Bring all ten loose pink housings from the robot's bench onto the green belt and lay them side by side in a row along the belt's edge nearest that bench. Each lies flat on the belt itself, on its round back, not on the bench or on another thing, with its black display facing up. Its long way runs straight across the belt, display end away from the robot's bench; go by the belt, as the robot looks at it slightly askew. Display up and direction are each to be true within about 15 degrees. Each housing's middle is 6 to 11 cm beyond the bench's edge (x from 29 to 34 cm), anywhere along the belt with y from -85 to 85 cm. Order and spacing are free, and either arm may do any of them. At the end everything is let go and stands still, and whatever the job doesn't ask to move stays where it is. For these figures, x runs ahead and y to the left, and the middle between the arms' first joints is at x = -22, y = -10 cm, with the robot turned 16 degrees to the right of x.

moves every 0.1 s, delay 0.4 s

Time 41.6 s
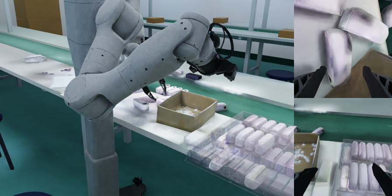C521 R559569473549560563579499439082e459571432 L516627573550587497584452527058e475505619

L501502499500500500480
L499500499500500500485
L499500499500500500485
L499500499500500501485
L499491499
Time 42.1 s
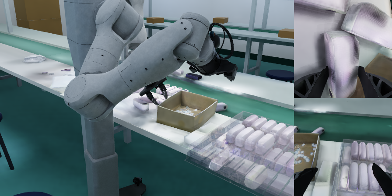C521 R559569473549560563579499439082e459571432 L519634573550587498584453527044e479511618

L500481499
L502475500
L503474501
L503484502
L503493502
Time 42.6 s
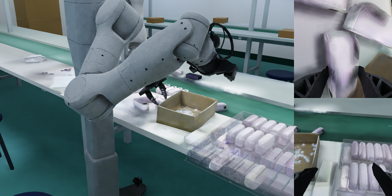C521 R559569473549560563579499439082e459571432 L518633572548588498585454527044e478510618

hold
hold
hold
hold
hold
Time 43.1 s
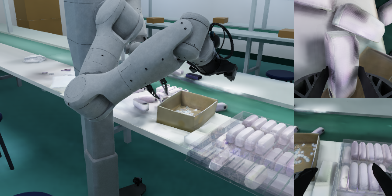C521 R559569473549560563579499439082e459571432 L518625572549587498584453527044e474502619

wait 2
L500497505499496503490
L499495510498491506490
L502491523494481511490
L501490533491473516490
L505489542489469515490
L504493543487468514490
L503496546485467513490
L502498546483468512490
L501499547481468509490e469517521
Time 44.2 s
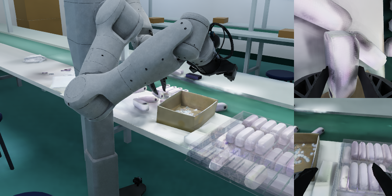C521 R559569473549560563579499439082e459571432 L515622584526597499576480561044e466499624

L501500546481467508490e470522520
L499502546479467506490
L500501545478468503490
L497502547478467501490
L497503546479467499490
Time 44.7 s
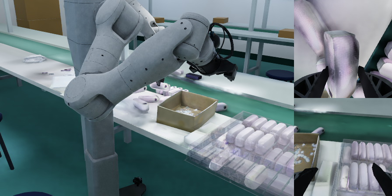C521 R559569473549560563579499439082e459571432 L515621604511597479535516592044e453502632

L496504547479468497490
L496504546479468494490
L496512545480468491490
L495519544481468490490
L493538531486475492490
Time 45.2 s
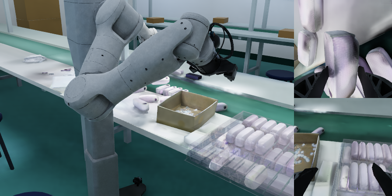C521 R559569473549560563579499439082e459571432 L515620626530582452482554582044e440514639

L493552518491482494490e505550495
L494543502494491498490e507538494
L494528498498497501490
L499512499
L501503499
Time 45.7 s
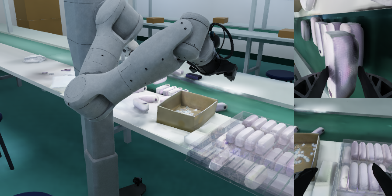C521 R559569473549560563579499439082e459571432 L516630648570556456461582542043e434531640

L501499500500500499514
L501497500500500499510
L500498501500500500506
hold
hold
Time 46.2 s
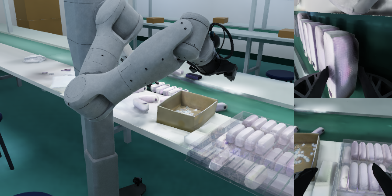C521 R559569473549560563579499439082e459571432 L514637647571556456459582539045e435539639

hold
hold
L496492505
L491484508
L488468500506503505500
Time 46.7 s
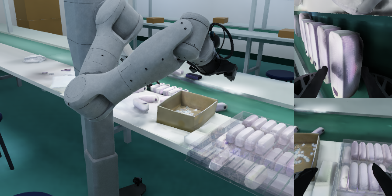C521 R559569473549560563579499439082e459571432 L514637647571555456459583539053e434537639

L486456489511507510500
L496456470517512512505
L499472456524515515505
L500482444526517515500e481486497
L498489443527518515500e501491499
L495494440529518515500
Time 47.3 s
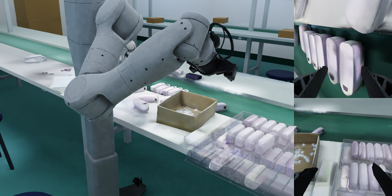C521 R559569473549560563579499439082e459571432 L506627645558571459451570552054e424526641

L495496438530519514500
L494498438529520513500
L492500439530520511500e590495486
L490502440530519510500e600508471
L489505438528519509500
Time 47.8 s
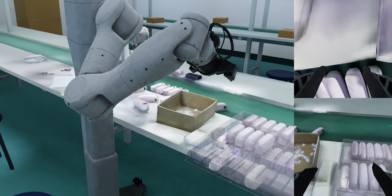C521 R559569473549560563579499439082e459571432 L503623620524597493457517588057e425517639

L493505452520515506500
L494505465512511504500
L497503485506505501500e529496472
L499502492e514491485
L502498501
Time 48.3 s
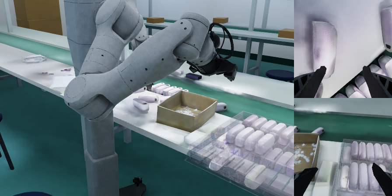C521 R559569473549560563579499439082e459571432 L500622595512590542484460590057e467515628

hold
hold
hold
L500510502
L501519506
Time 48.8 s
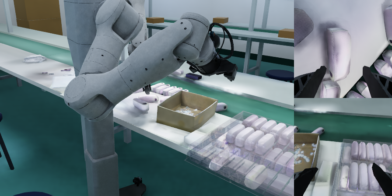C521 R559569473549560563579499439082e459571432 L499623589513587548491453588057e480516618

L501525509e509503491
L501526509e510502488
L503517509501500501490
L501512506500499501490
L500506502500500500475
L499503500500500500480e503498495
L499501499500500500486e503497495
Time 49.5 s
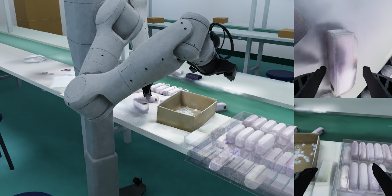C521 R559569473549560563579499439082e459571432 L500632593513587548491453588055e482518615

L500501499500500500486
L499501499499500500486
L499492499
L499482499
L502476501
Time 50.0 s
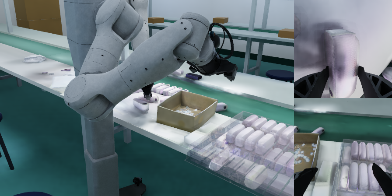C521 R559569473549560563579499439082e459571432 L500634594513587548491452588043e483518614

L503475501e497474497
L503484501e500481495
L504493502
hold
hold
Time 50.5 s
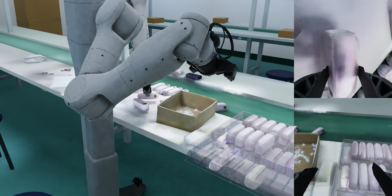C521 R559569473549560563579499439082e459571432 L499627593511588547491454588043e481513615

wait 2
L501495508495498500490
L501491515490495499490
L504489535481488495490
L505490548472484494490
L506491560469480491490
L508494562468479488490
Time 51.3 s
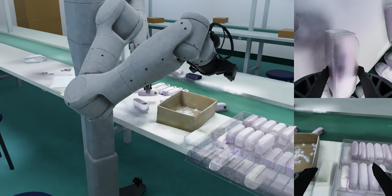C521 R559569473549560563579499439082e459571432 L500624595511591541489460591043e471507620

L506497563469479486490e408532519
L506497563470479485490e431537509
L504500561470479484490
L503502562471480483490
L500512561473481482490
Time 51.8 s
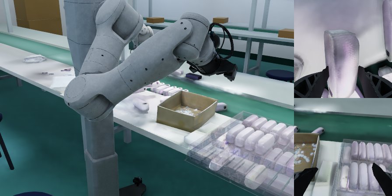C521 R559569473549560563579499439082e459571432 L503622617520598494465513593043e435506638

L498520557475482482490
L494521536485489490490e522531502
L492538520492494495490e525539499
L498549512492495493490
L494546504495497499490
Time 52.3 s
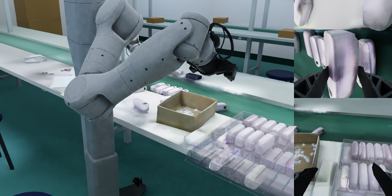C521 R559569473549560563579499439082e459571432 L508619646559569459455571555043e421521640

L492534497498500503490
L498512499
L498505499
L499499500500500500514
L499497501500500500510
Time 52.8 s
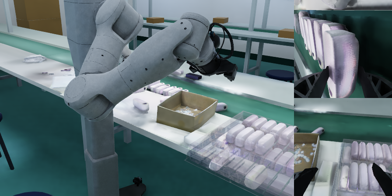C521 R559569473549560563579499439082e459571432 L507635655571555457460583539043e434539639

L499498502500499500506
L498499502
hold
hold
hold
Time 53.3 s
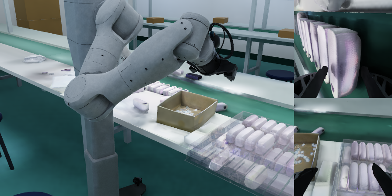C521 R559569473549560563579499439082e459571432 L507637655571555456460583539052e435541638

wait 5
L495492504
L491483509
L494467499508505505500
L499455484514510511500
L517455463520514510506
L525472449527517511506e472472497
